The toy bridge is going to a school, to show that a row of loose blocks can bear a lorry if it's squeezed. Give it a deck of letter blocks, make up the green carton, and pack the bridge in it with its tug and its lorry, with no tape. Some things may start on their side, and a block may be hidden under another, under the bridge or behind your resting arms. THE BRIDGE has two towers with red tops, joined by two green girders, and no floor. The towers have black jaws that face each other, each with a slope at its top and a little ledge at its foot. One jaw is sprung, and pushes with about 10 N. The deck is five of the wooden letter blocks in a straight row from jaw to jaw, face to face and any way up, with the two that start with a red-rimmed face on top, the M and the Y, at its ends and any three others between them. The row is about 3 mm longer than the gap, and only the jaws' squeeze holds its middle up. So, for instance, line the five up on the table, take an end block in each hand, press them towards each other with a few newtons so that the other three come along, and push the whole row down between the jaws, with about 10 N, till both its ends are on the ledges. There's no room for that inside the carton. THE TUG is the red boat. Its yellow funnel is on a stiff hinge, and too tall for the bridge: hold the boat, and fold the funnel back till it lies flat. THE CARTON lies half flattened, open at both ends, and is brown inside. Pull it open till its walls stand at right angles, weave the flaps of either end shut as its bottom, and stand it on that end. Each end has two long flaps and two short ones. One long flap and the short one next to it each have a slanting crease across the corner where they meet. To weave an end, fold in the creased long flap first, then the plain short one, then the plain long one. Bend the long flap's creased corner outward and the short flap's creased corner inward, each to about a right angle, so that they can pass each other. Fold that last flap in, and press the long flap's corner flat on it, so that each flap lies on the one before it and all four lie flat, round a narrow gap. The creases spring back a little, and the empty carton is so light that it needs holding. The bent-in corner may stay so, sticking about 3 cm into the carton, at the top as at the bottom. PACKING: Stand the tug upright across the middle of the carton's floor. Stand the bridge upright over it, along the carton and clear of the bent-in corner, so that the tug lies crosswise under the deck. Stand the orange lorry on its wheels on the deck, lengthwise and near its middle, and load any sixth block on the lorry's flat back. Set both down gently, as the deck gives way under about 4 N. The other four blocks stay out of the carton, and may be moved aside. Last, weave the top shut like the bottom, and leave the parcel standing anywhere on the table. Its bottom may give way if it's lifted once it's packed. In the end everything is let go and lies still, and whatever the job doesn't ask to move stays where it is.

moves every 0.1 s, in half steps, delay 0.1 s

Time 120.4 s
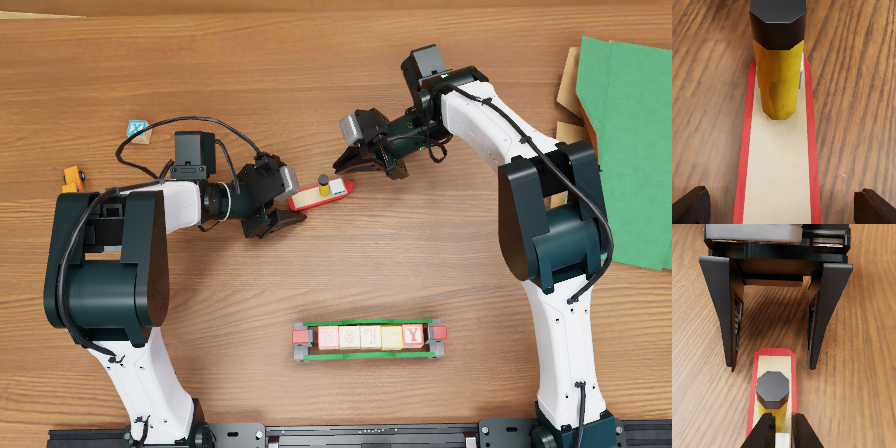C571 R498703342414546477472496596005 L482718336578558524529501404058

R504524494495500498500 L497500504
R503512496 L497500504
hold
hold
hold
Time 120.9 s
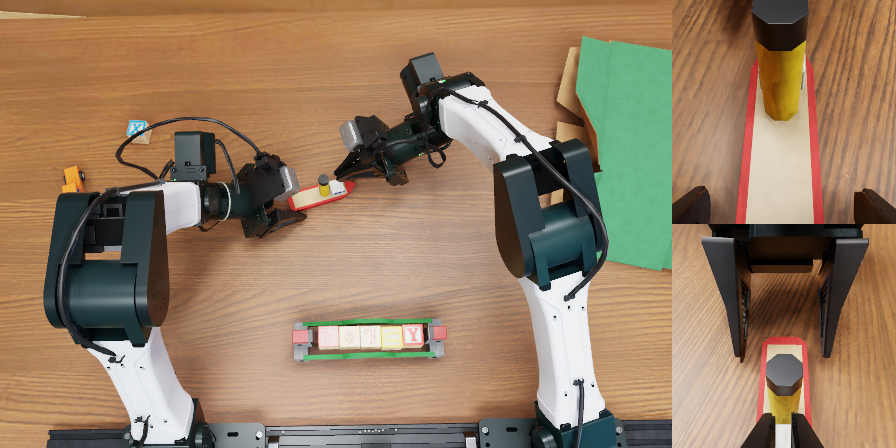C571 R498706341415546475472500596005 L482718336578558524529501404058

L498500501498498501460
L498500501498500501460
L498500501498500501463
L498500501500500500467
L499500503501500502467
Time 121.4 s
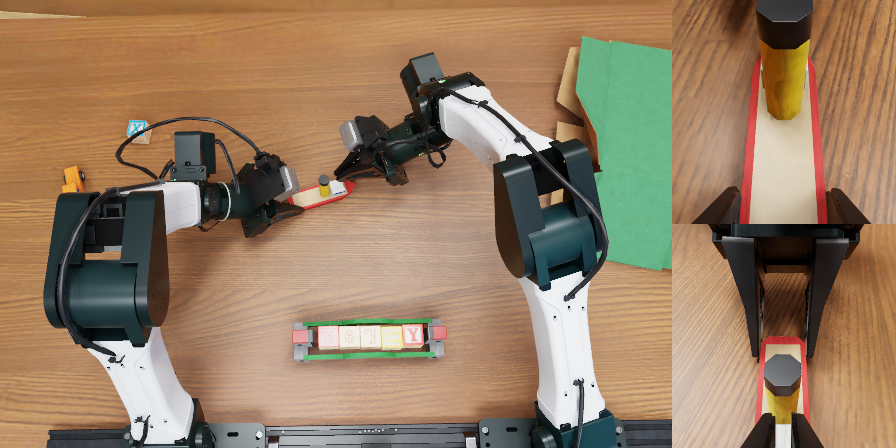C571 R498706341415546475472500596005 L482718336578558524529501404034

L498500501500500500467
R483480497504498503500
R467460492507498505500
R455470484505498502500
R453478476501498497500
R462500476495500494500
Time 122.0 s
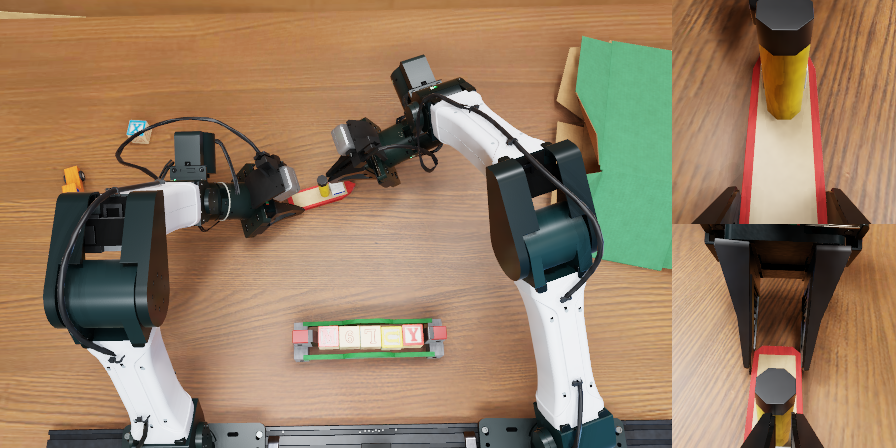C571 R493708340415546475470496595005 L482718336578558524529501404034

R470524479492502488500
R481536483493504486500
R486548485493506481500
R497560488491506478500
R506572490492508475500
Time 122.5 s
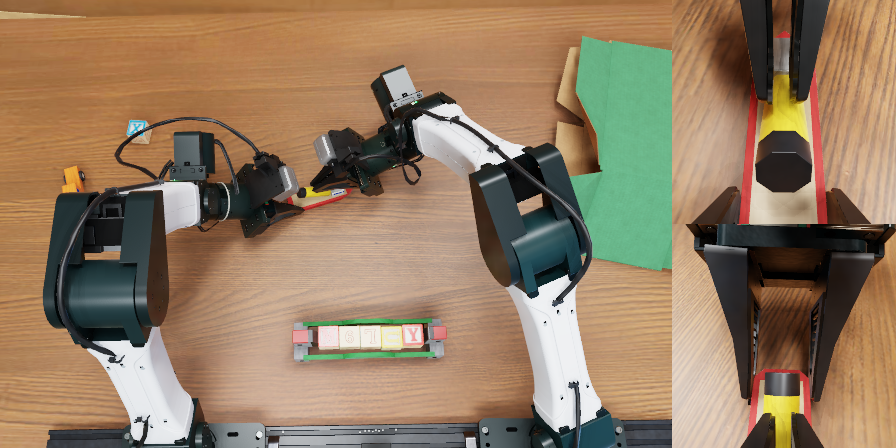C571 R488710338415546475470498595005 L482718336578558524529501404034

R513574494492508475500
R521576497493510472500
R523572498494508474500
R522572496496508473500
R522572496496506473500
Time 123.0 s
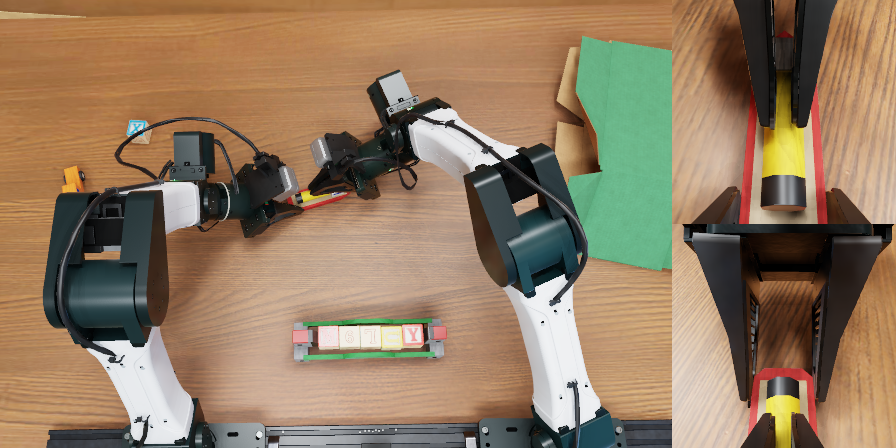C571 R487712338415546475472500596005 L482718336578558524529501404034

R522570496496506473500
R515542504501506479500
R510512511506504486500
R504486518512504492500
R502478521513504494500
R495450522513502500500
R490422525515502504500
R488412526516502506500
R498412528521502492511
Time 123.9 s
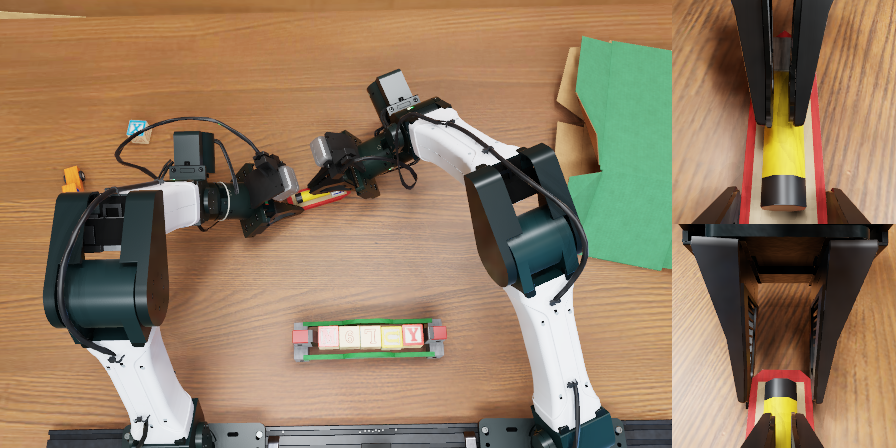C571 R487711338415546476472499596005 L482718336578558524529501404034

R511418528523504478511
R518422533530504470517
R521428534536502465512
R523444529533500464517
R522458523530498465512
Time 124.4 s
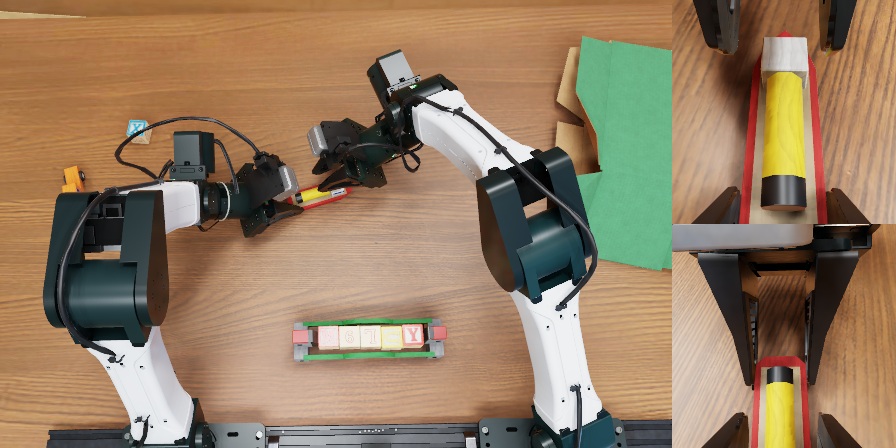C571 R491706340425562478473502596033 L482718336578558524529501404034

R520468519525498470506
R511464519523498480500
R509462518521498483512
R508460516519498484512
R510462515518498482505
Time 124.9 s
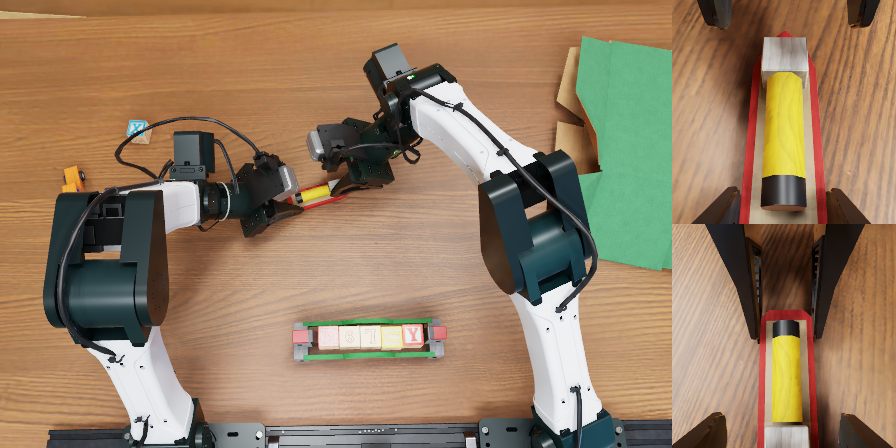C571 R495708340436574480473503596050 L482718336578558524529501404034

R510466515518498482500
R510468515518498482500
R505466515516498488500
R501462515514498493500
R496460515514498497500
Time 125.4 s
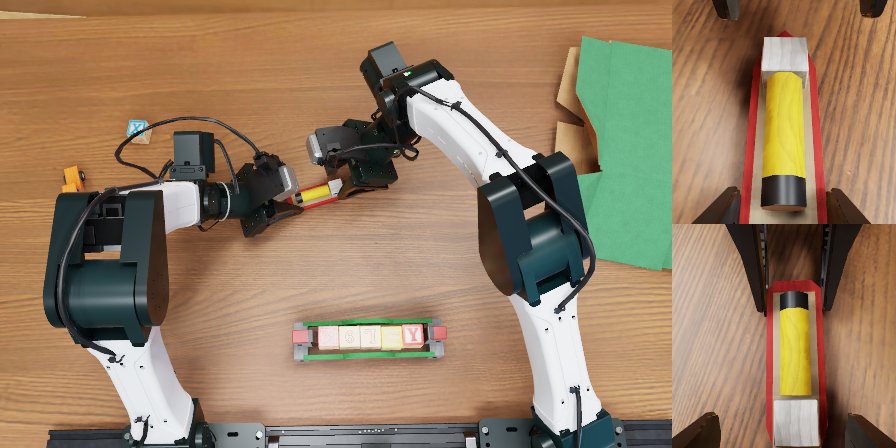C571 R498709340444580481473504596050 L482718336578558524529501404034

R495462513515498499500
R495462512513498500500
R495462509513498498500
R495462512512498501500
R495464512510498502500
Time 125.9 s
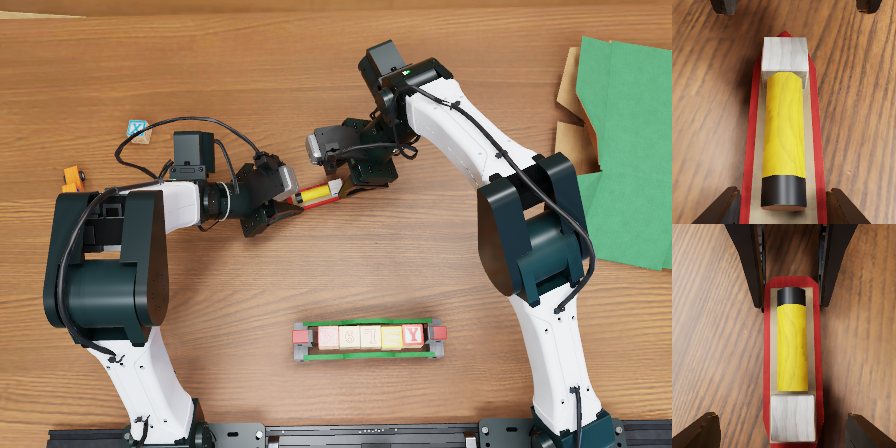C571 R497708340445582482472502596050 L482718336578558524529501404034

R497472508508498503500
R499488503
hold
R501506497
R501506497
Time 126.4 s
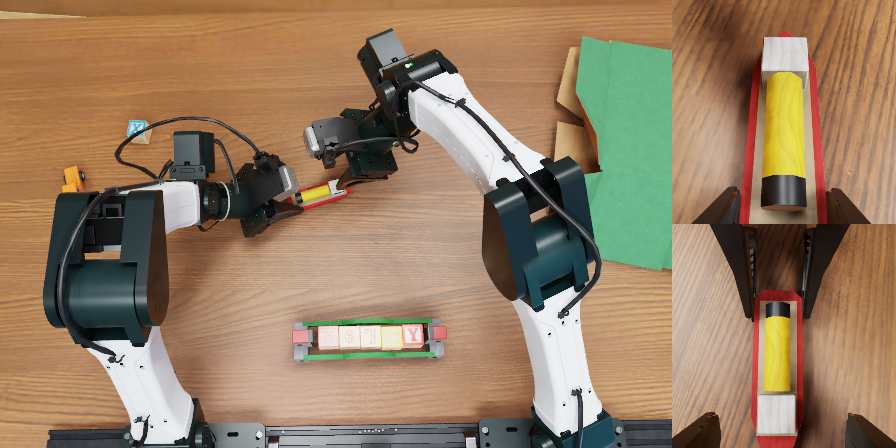C571 R497703342444582485472498596050 L482718336578558524529501404033

R501506497
R501506497
R501506497
R501506497
R501506497
R501506497
R501506497
R521504507497510490500 L500472513507500501490
R542502517498522481500 L501446529512500501490
R549498523498526477500 L499434534516500501490
R551492522499528476500 L473424527518498500490
R551484526502530477500 L448428507513498500490
R553478532504532476500 L428432497512498501490
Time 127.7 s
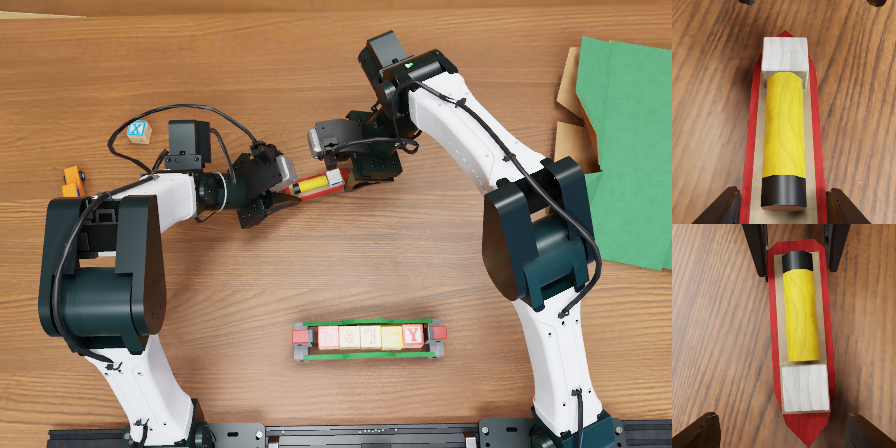C571 R502705342453588488480502598050 L478712337576559525531501405033

R546478526504526480500 L444440503516500501490
R545480529505528482500 L444440512521500501490
R545476534506528481500 L438440515520496499490
R551472535507532479500 L424438517517492498490
R542472535509528482500 L441444515517494498490
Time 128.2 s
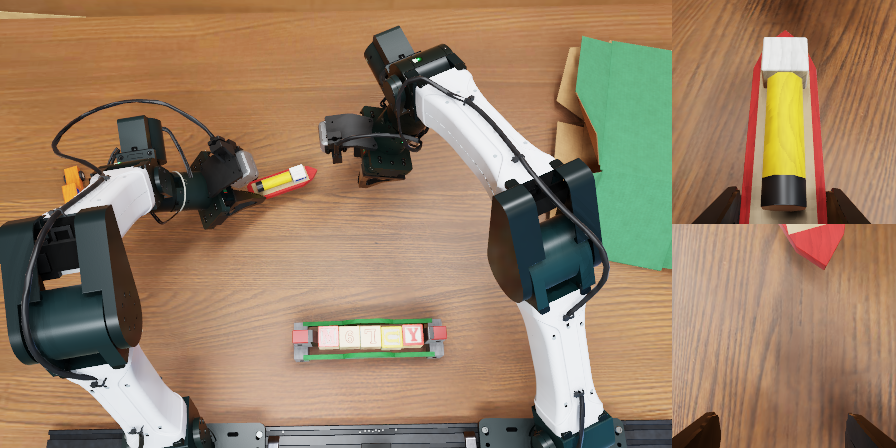C571 R509705344465593492492505600050 L463707337573561531538501407033

R543470534510528484500 L441444515519494498490
R545468534511528481500 L436446509517492498490
R551468535510532480500 L422444509515488499490
R543470534512528483500 L438446510515492499490
R545470534512528483500 L438456506515492499490
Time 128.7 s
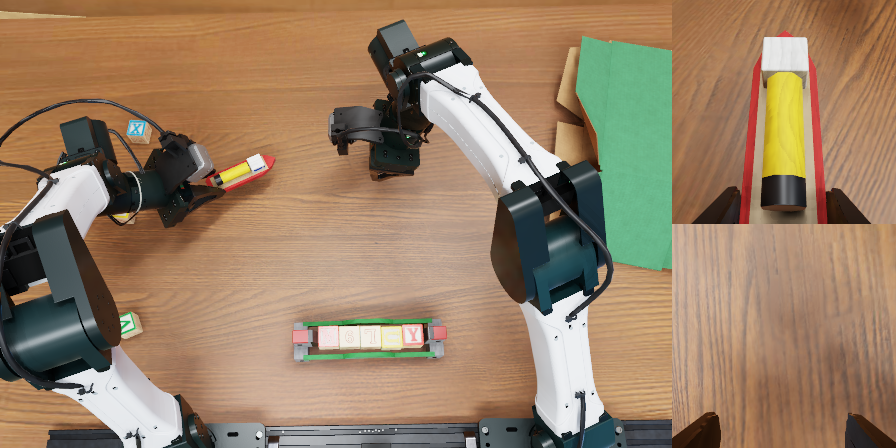C571 R514704346475597497503504600050 L450704338570561537546502411033

R548470535511530481500 L433466499512492497490
R552468535513532480500 L420474495507488496490
R543470534513528485500 L440478500510492497490
R547474533512530483500 L443484497510492497490
R549472532514530482500 L438486488507490496490
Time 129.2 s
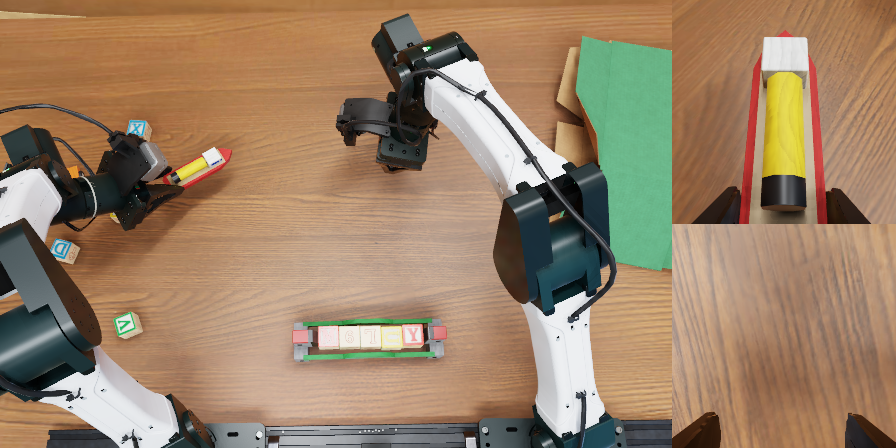C571 R520702349487599503517499599050 L434700337565561545555503416033

R552470535515532480500 L423484484507486496490
R546472531514528482500 L437484490508490498490
R549476532514530482500 L441486489508492498490
R553486532513530480500 L438488481507490496490
R558492532512532479500 L423488475507486496490
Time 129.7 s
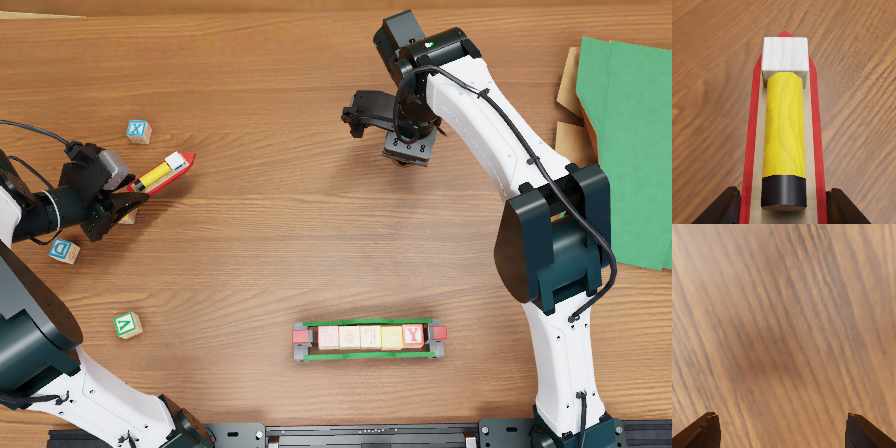C571 R526701351498600507528493596050 L420699333560561551563503423034

R550494529511528481500 L440488482508490498490
R550496529510530480500 L444488481509492500490
R552498528512530479500 L440490473506490499490
R555502531513532476500 L428492466506486499490
R552510524510528480500 L439494474507490501490
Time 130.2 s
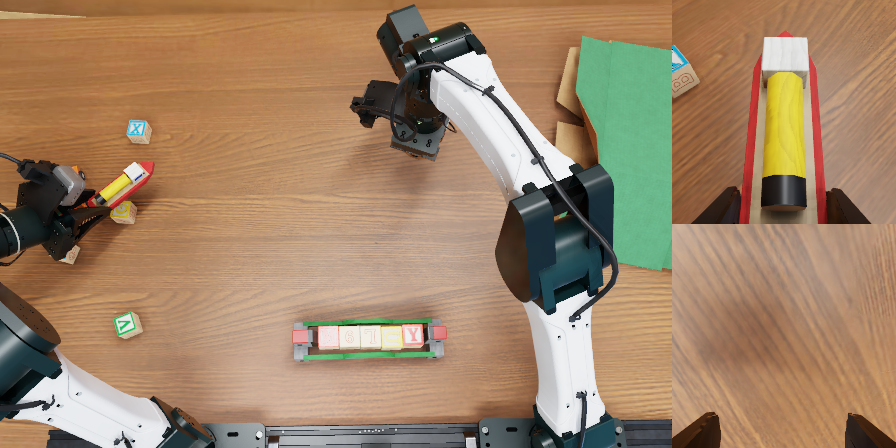C571 R532699353510599513539484591050 L405698326554561558572502430034

R553508527510530480500 L444494472507490501490
R557508526509530478500 L443496465506490499490
R561508528513532476500 L432498455504486500490
R553512526510528480500 L443498465505490502490
R554512525510528480500 L449498463505490502490
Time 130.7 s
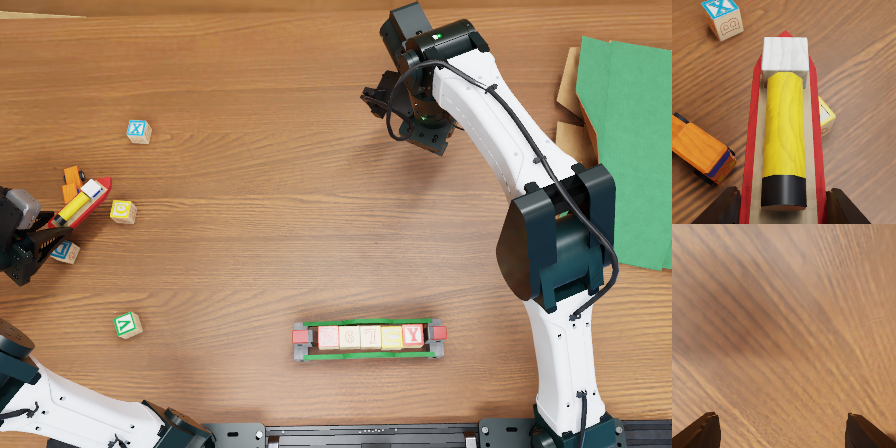C571 R538697356522596517548474584050 L392698318547561563579502439034

R554510525511530477500 L448500457505490502490
R560508527515532475500 L438504446505486502490
R553510526512528479500 L449504458505488502490
R554508525514528478500 L454504456504490503490
R557508526515528477500 L454506451503488501490
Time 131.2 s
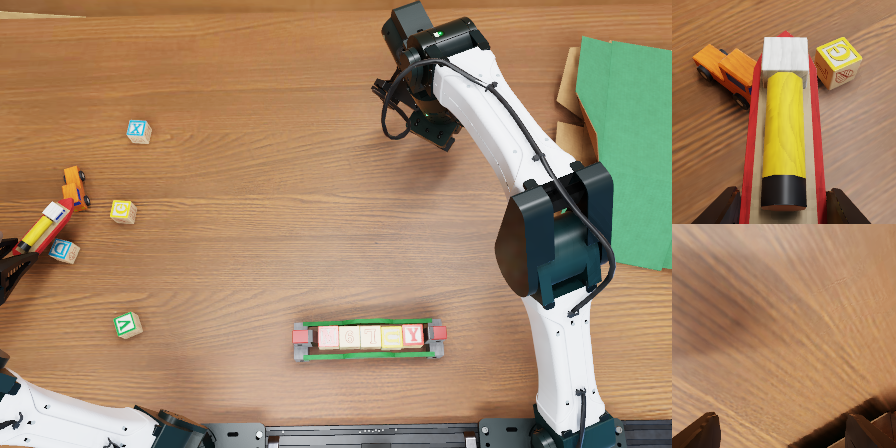C571 R544696358534592519555464576050 L382699309541561568585503447034

R561508526517530476500 L446510439503486501490
R555508522514526478500 L456510450503490501490
R557510521514526478500 L459512449504490503490
R556508524515526477500 L459514444504490503490
R561506526517528476500 L454516433503486501490
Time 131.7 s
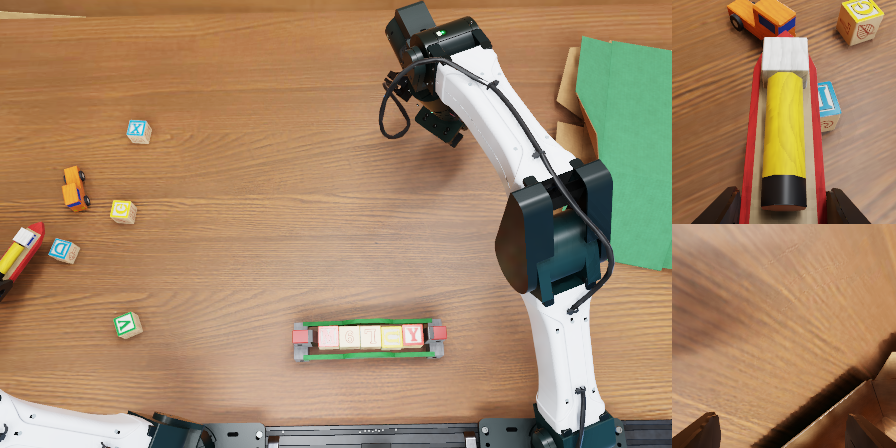C571 R551695360545586522558453566050 L372701298534561572590503456034

R553506523516526479500 L463514447504490503490
R556506524516526479500 L467516447502490504490
R556504524518526478500 L469518442501490502490
R561502526521528474500 L463522429503486501490
R555504522518524478500 L471520441503488501490
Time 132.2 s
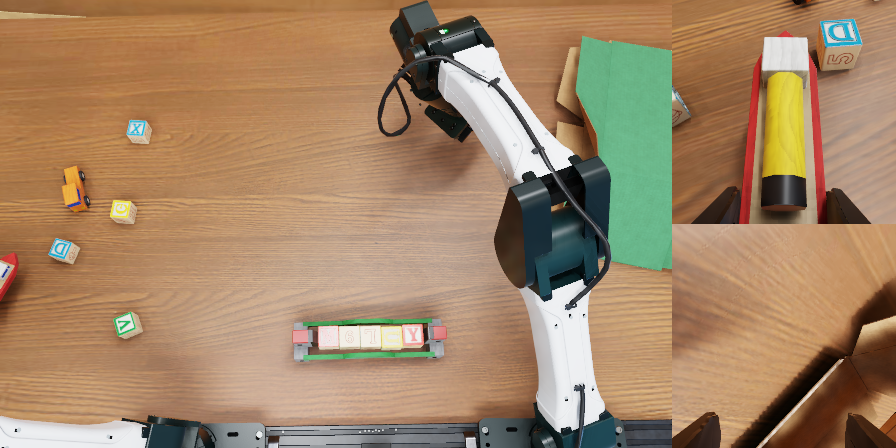C571 R557694363556580524560442555050 L364705284525561575594503466034

R563500525523528473500 L487512469
R572496529530532470500 L496502493
R583496533534536465500 L511524499501502497490
R589494532537536462500 L522550500501502493490
R587490533539534461500 L523562502503502492490
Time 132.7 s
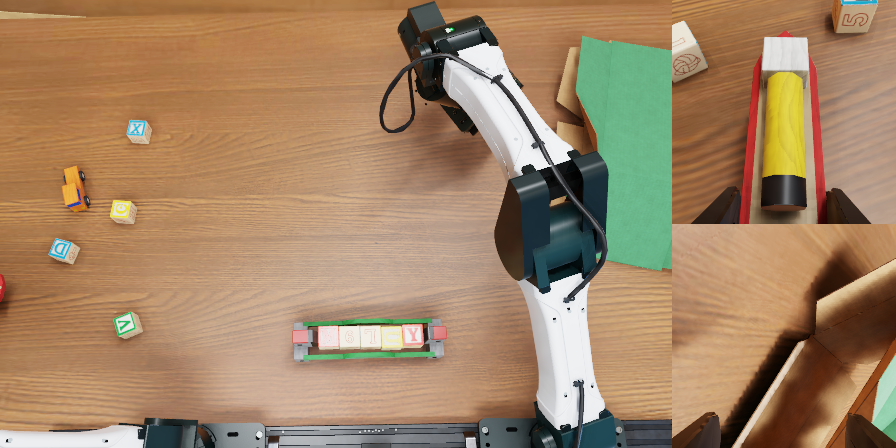C571 R567693366570567524557427537050 L361709280521561576595505470034

R586486534542534459500 L528562502502502490490
R586484534544532458500 L519546502504502494490
R584484530544530458500 L515532504505502496490
R567488523533522468500 L515522504505502496490
R559488520530520470500 L515514504505502496490
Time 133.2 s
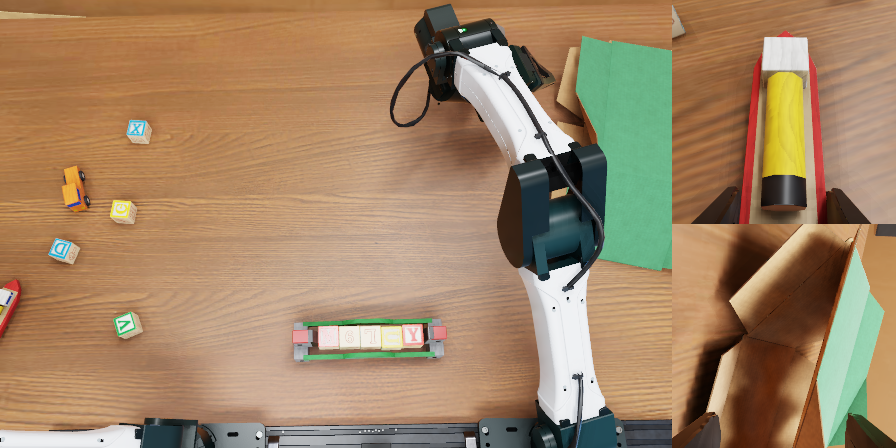C571 R579691371585547524546412512050 L363717280523560576595502469034

R553490518529516473500 L515508504
R551498518527516473500 L515508504
R552502510521516474500 L515508504
R542510504512514479500 L515508504
R528518502509508482500 L514508502
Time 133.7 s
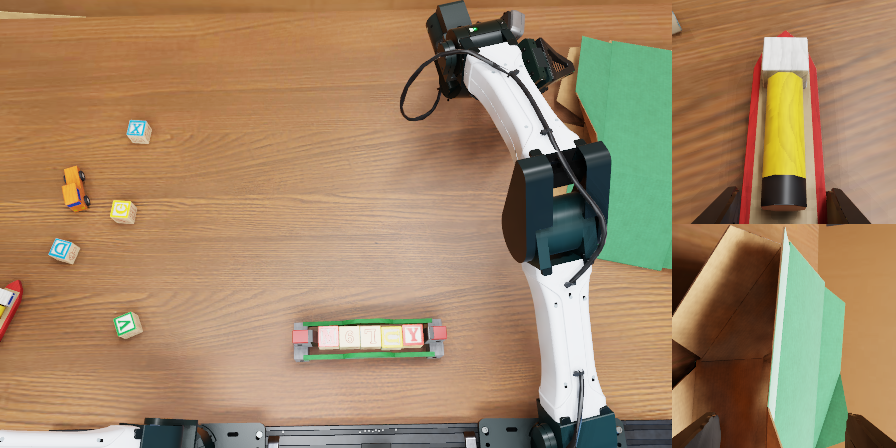C571 R585688374590536524537407498050 L363717280524560577595502469034

R516518501509506487500 L510506502
R516518497505504487500 L506504499
R510512497506504490500 L504502498
R507504501507504492500
R508498503509504491500
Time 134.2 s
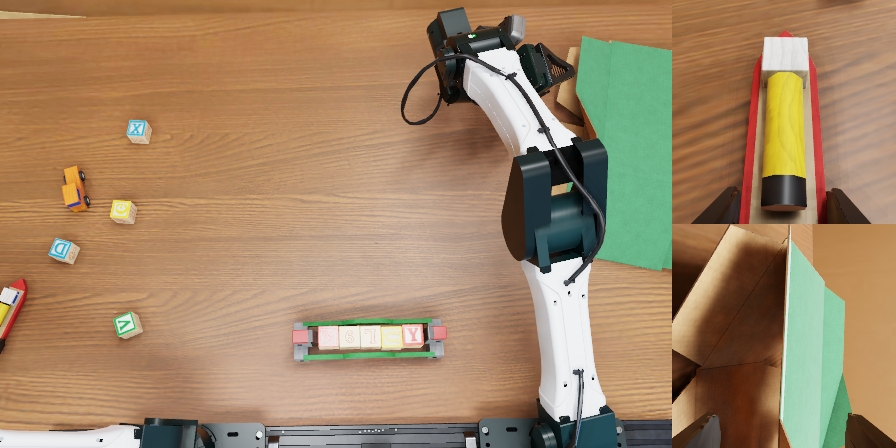C571 R585690374591534524536407495050 L365718280525558578595501469034

R510498502509504491500
R510498502507504492500
R512498501507504492500
R512498501507504492500
R512498501507504492500
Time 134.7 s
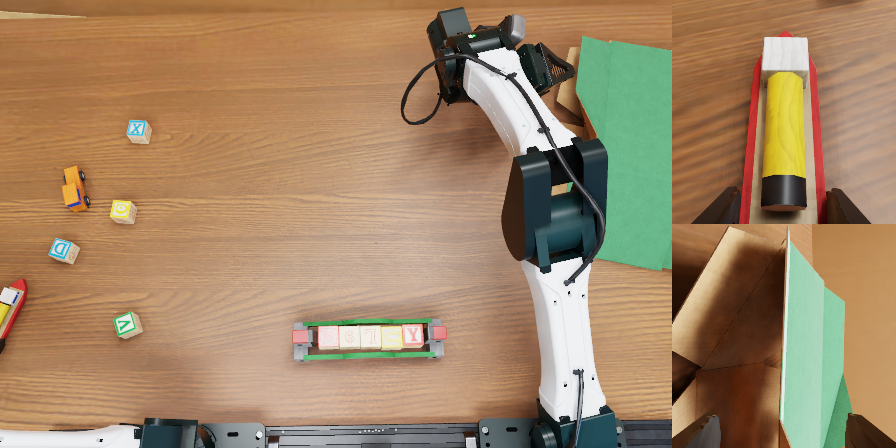C571 R585690374591533524535407493050 L365718280525558578595501469034

R511500499505504493500
R508504498502502495500
R506508499
R504510498
R501508497
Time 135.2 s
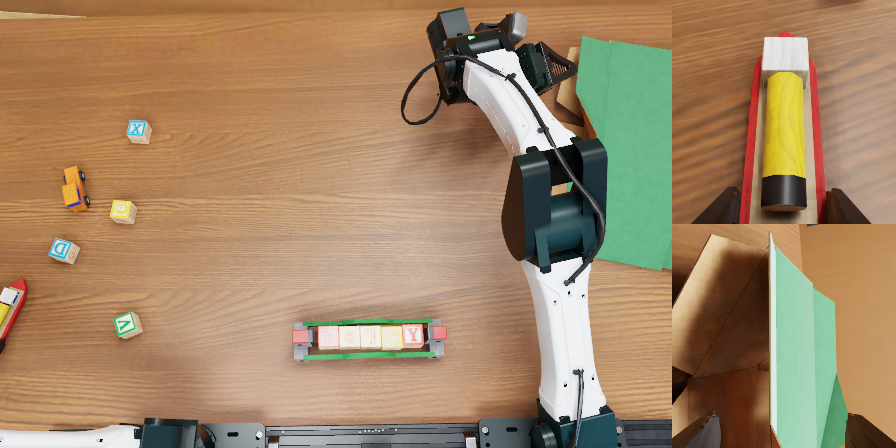C571 R585689375592529525533406490050 L365718280525558578595501469034

R499506498
R500506500
R500506500
R500504500
R500504500
R500504500
R500504500
R500504500
R500504500
R500504500
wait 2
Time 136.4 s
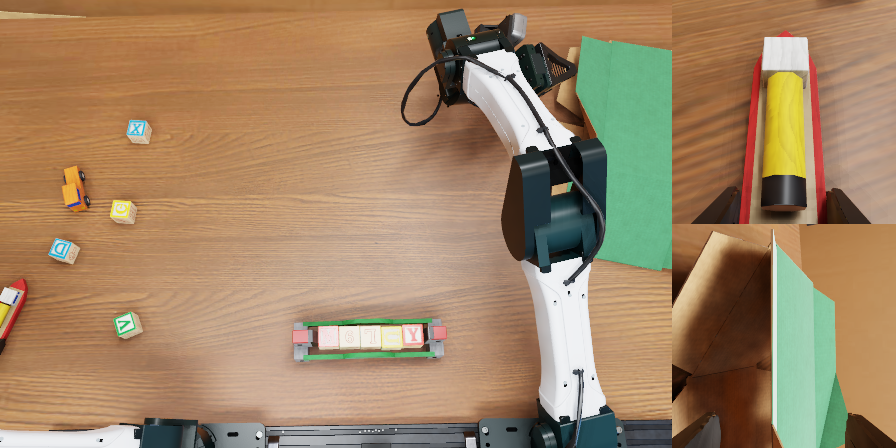C571 R586690374592529524532406491050 L365718280525558578595501469034

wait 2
R522508509502500504500
R542514517503500505500
R555510513496500506500
R547490506494500505500
R536478505495500504500
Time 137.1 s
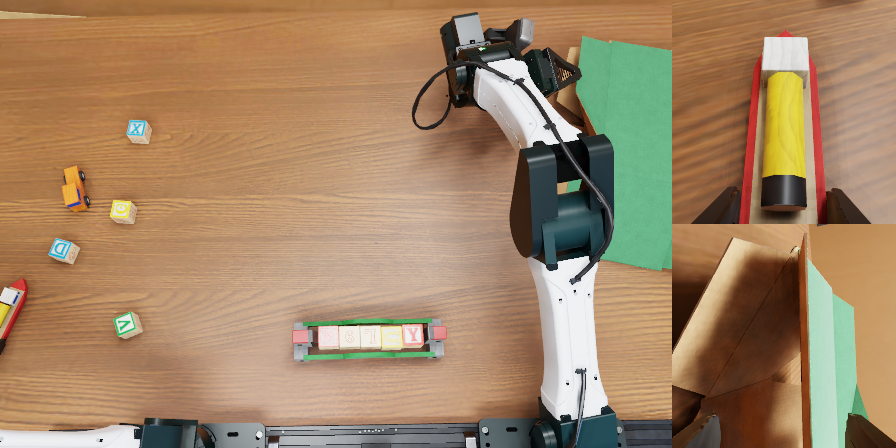C571 R593697377592531523534406490050 L365718280525558578595501469034

R525470510
R520470510
R523472507
R522470505
R516464506
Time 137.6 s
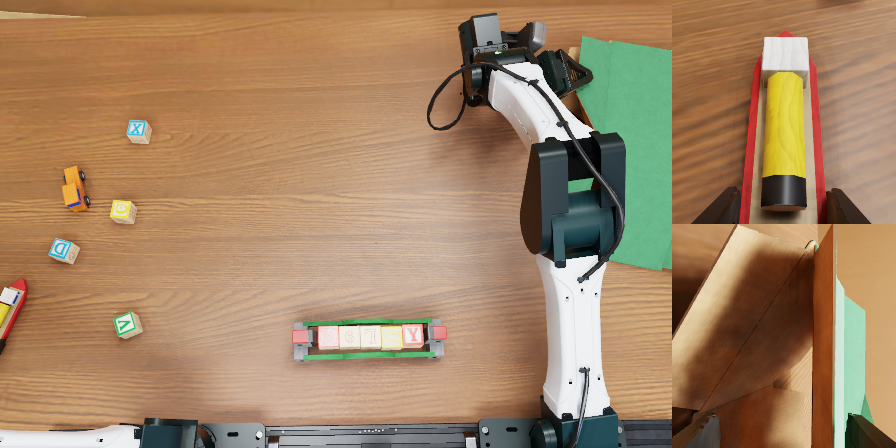C571 R597699378592532523535406492050 L365718280525558578595501469034

R514464506505498502500
R514466506505498502500
R518464505
R515458504506500504500
R511454504508500503500
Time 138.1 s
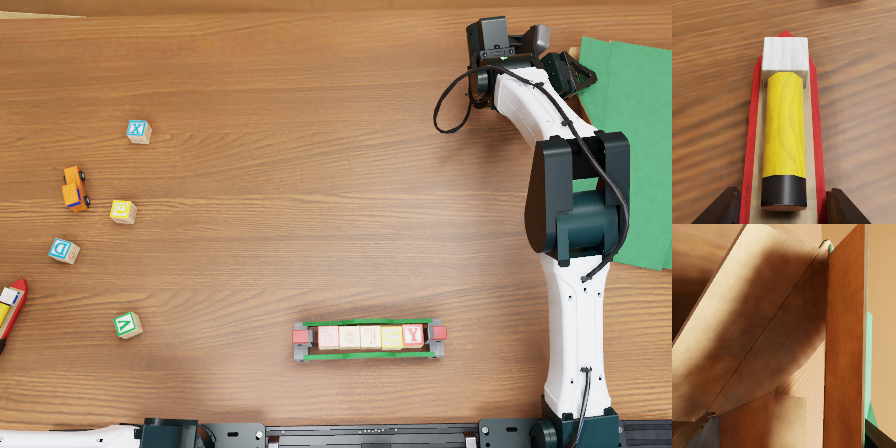C571 R599702378592532523534406495050 L365718280525558578595501469034

R505452506510500502500
R503452505511500504500
R503452505511500504500
R503452505511500504500
R503454505510500502500
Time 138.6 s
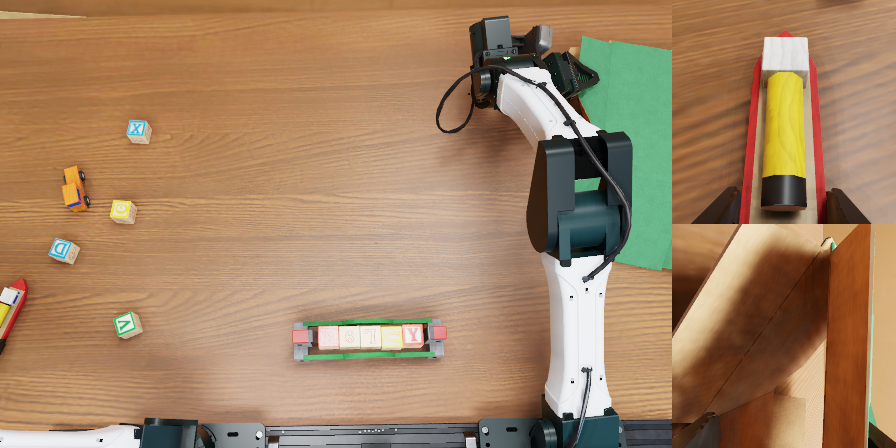C571 R600700379592533523535406494050 L365718280525558578595501469034

R502464504510500502500
R501482502
hold
R501508497
R502508499
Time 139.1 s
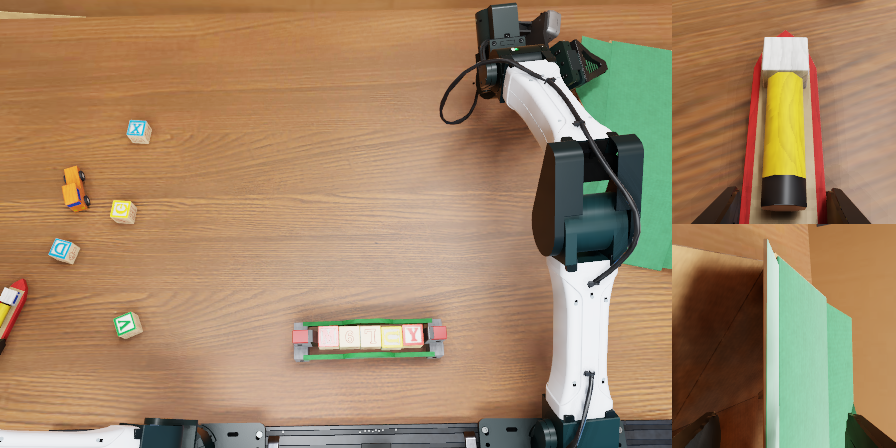C571 R600695379591532525536407490050 L365718280525558578595501469034

R500506500
hold
hold
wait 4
R500502500497500499460 L498500501500500500527
R500502500497500499460 L498500501500500500527
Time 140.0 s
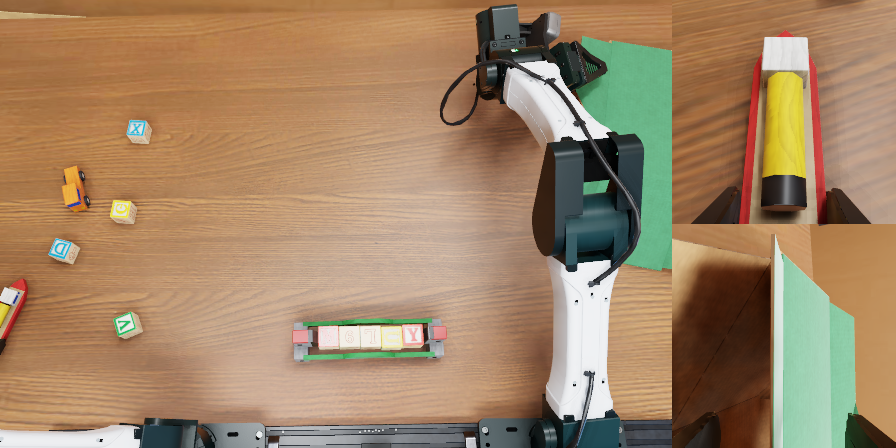C571 R600695379591532525536407490039 L365718280525558577595501469035

R500502500499500498472 L498500501500498500522
R500502500499500498490 L496494506
L496492506506496499500
L495492507504498500500
L495492507505498502500
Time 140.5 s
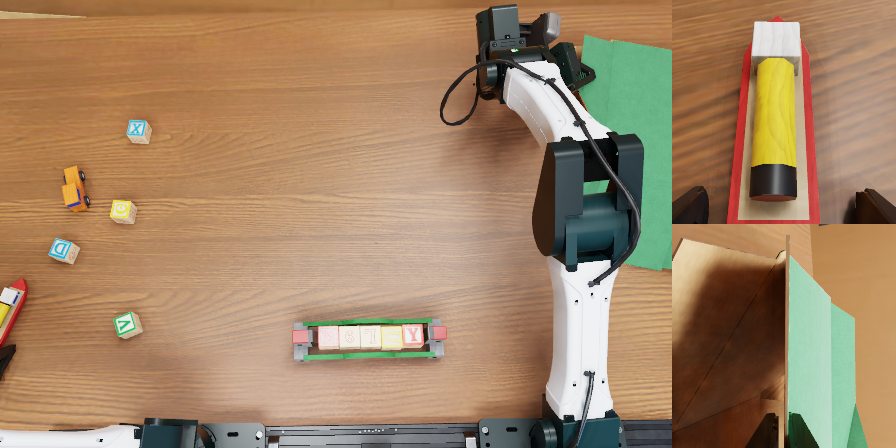C571 R600695379591532525536407490003 L365719279526560575595500468059

L495492507505498502500
L495494504
L497496504
L496496502
L492482502500500504500
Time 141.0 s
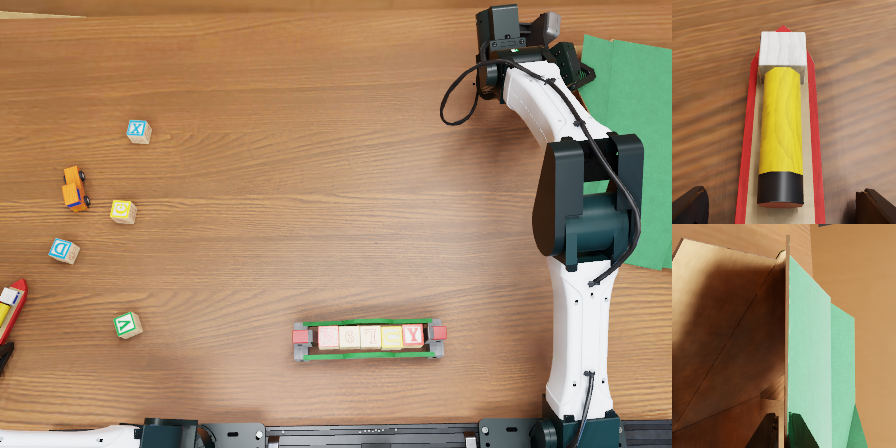C571 R600695379591532525536407490003 L365718280525559577595501469059

L485464501500500509500
R471506492500490500498 L480446501499500512500
R441508484499478498498 L474428502501500515500
R420500477497470499498 L468418502500500518500
R428476488499474503498 L471436501501500515500
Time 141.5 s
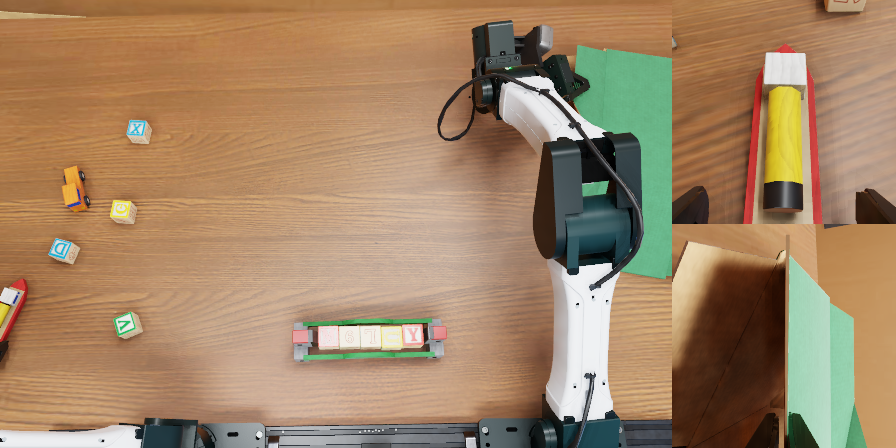C571 R596701376590530531534406493003 L364712280523559577595503469059

R425468488499470503498 L480438501500500513500
R426472485502464504498 L488436499500500509500
R429476481499464503498 L488434499500500509500
R415480481495460503498 L490440507489508514500
R410482479495456503498 L497450512477516518500
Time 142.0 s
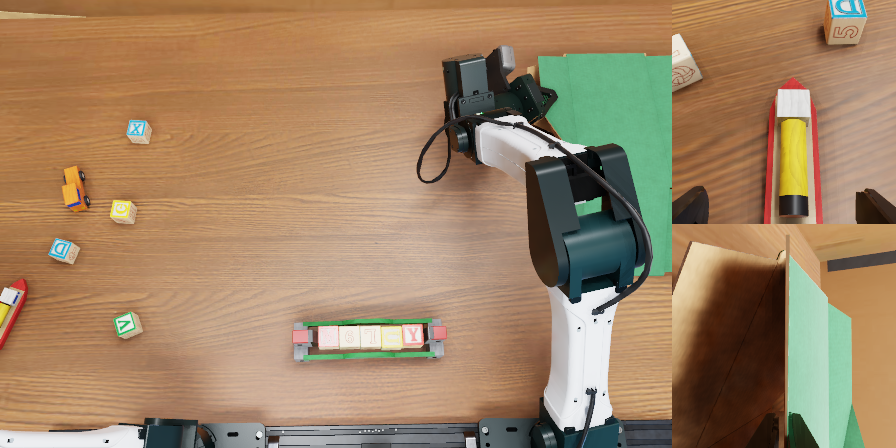C571 R583700372583529548534406498003 L363704280523559577595504469059

R416480483495460503498 L503460514472518516500
R413480485495458503498 L505464511467518518500
R410478484498456501498 L506468504463516520500
R416480483498458501498 L504470498463514520500
R412482483496456502498 L513476498462514518500
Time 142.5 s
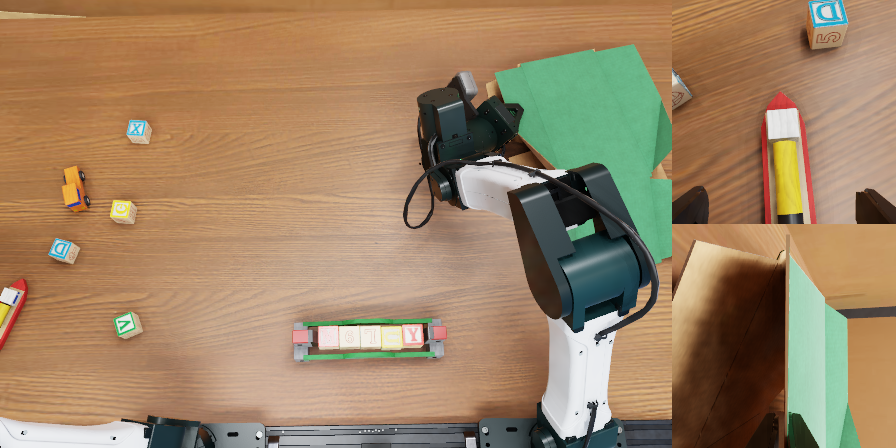C571 R568700366569529566533406507003 L366699284526572564591504458059

R406482481496454502498 L522484494460512517500
R413480485499458503498 L524488495460510515500
R407480483499456503498 L526488494460508519500
R404480480499454503498 L522488494460508524500
R411482481499458503498 L517486494465506524500
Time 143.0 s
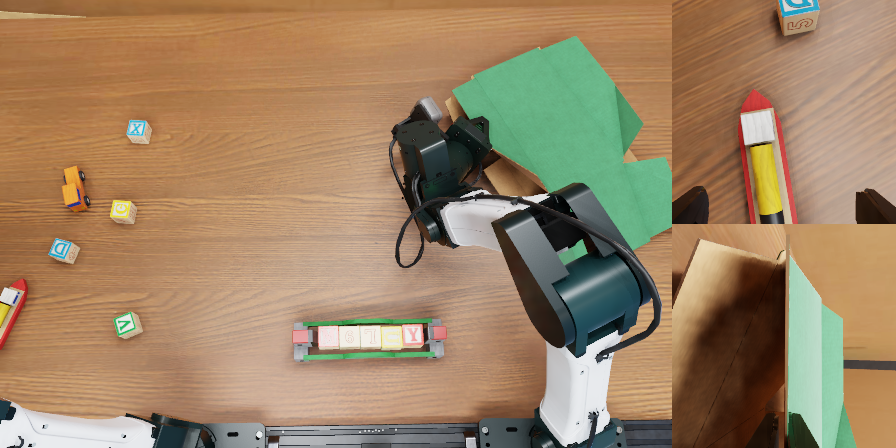C571 R555700361554529579530406514003 L371697286524584548587503451059

R405482479501456502498 L515482495466504526500
R403482478501454502498 L515484495466502530500
R410484479498456501498 L515484495467500527500
R403482478499454503498 L518482496468498531500
R399480476501452502498 L515484495470496535500
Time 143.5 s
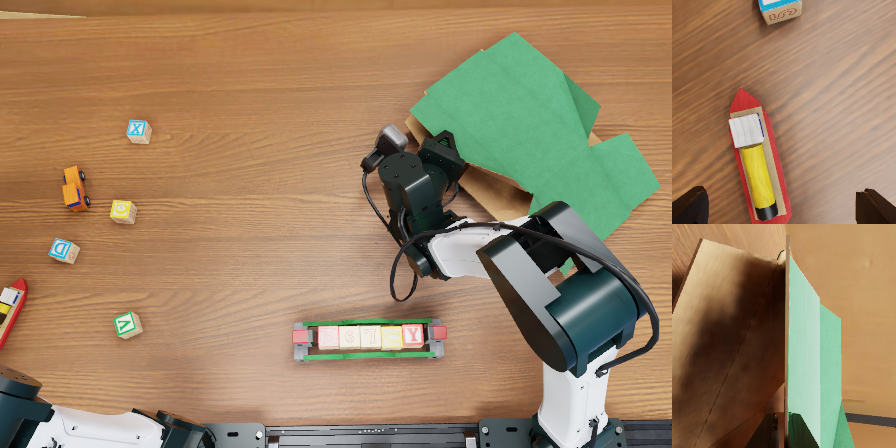C571 R539700355533529590524405522003 L375694289510595531584508446059

R404482476501454502498 L515484495471496532500
R403482474501452502498 L514482493475494535496
R399482471499452503498 L513484496476492538500
R403482474499454503498 L514484493477492536500
R397480472502452504498 L513482494480490536500
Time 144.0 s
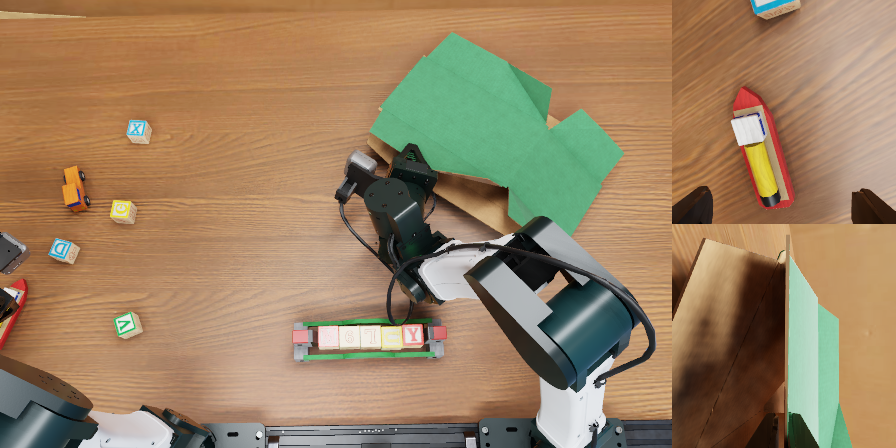C571 R524700350511530595517406528003 L381692292491598520581519444056

R396478468503450505498 L511482495483488542500
R403482469502454504498 L510482493483488539500
R398488469499452503498 L510480493488486539500
R395492471499452503498 L508480494491484540500
R395498471498452501498 L510480493492484539500
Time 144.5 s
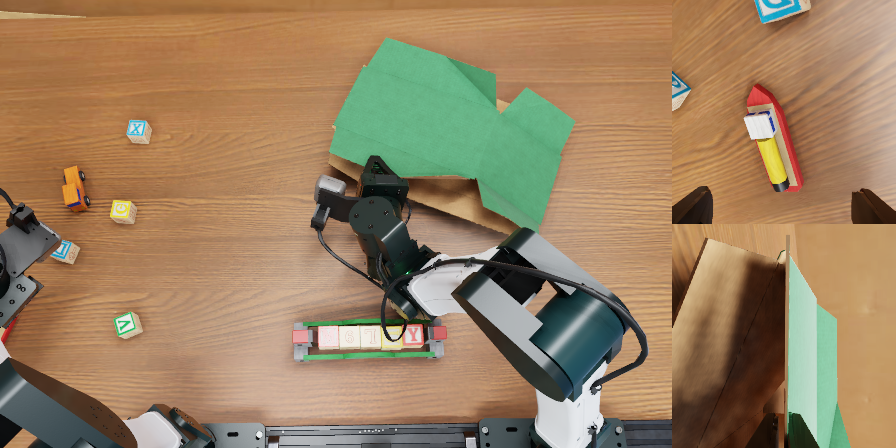C571 R510699345490530595511405531003 L386691294470594515577534445056

R388492470499450503498 L508478494496482542500
R382486473502450504498 L505478493499480543500
R381482475503450505498 L505480493498480541500
R377482471504448507498 L504480494502478541500
R377484466503446505498 L504478494506478544500
